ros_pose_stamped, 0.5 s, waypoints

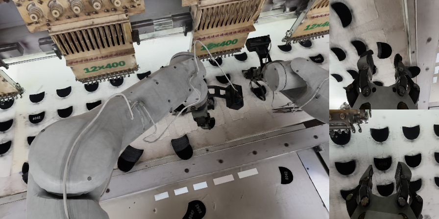R 602 -279 20, 62 -14 -77, -10 -99 10, 63. L 453 -35 45, -8 -36 -93, -96 28 -3, 55. Camera 184 171 697, 45 -11 -89, -24 -97 0
right_pose: {position: {x: 0.6017, y: -0.2786, z: 0.0196}, orientation: {x: 0.941, y: -0.028, z: 0.332, w: 0.065}}
right_gripper: {position: 0.0630}
left_pose: {position: {x: 0.4531, y: -0.0350, z: 0.0445}, orientation: {x: 0.588, y: -0.787, z: 0.122, w: 0.141}}
left_gripper: {position: 0.0545}

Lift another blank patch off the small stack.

right_pose: {position: {x: 0.6050, y: -0.2758, z: 0.0239}, orientation: {x: 0.939, y: -0.031, z: 0.335, w: 0.065}}
right_gripper: {position: 0.0620}
left_pose: {position: {x: 0.4537, y: -0.0345, z: 0.0446}, orientation: {x: 0.588, y: -0.787, z: 0.121, w: 0.141}}
left_gripper: {position: 0.0552}
